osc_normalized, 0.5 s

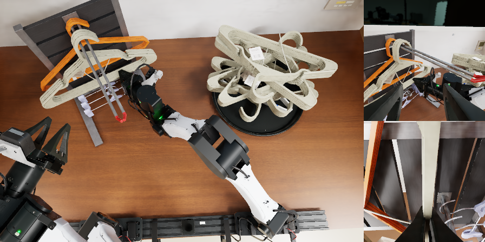R 498 203 163, 81 59 -2, -4 1 -100, 6. L 224 280 395, 92 -39 -6, -39 -92 7, 47. Camera 24 13 900, 36 -1 -93, -5 -100 -1

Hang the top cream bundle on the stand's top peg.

[0.142, 0.058, -0.085, 0.000, 0.000, 0.000, 1.00, 0.000, 0.000, 0.000, 0.000, 0.000, 0.000, 0.02]
